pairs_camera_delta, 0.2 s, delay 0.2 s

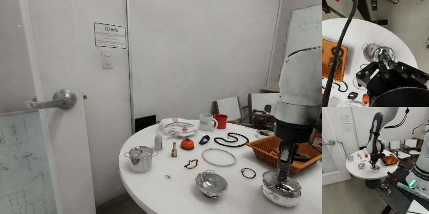R 349 195 465, 1 97 24, -69 18 -70, 15. Camera 403, 1 -97 -25

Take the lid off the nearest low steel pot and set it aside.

position x=-50 y=+15 z=-46 rotation rx=+0.4 ry=-0.7 rz=+0.5 grip=-15
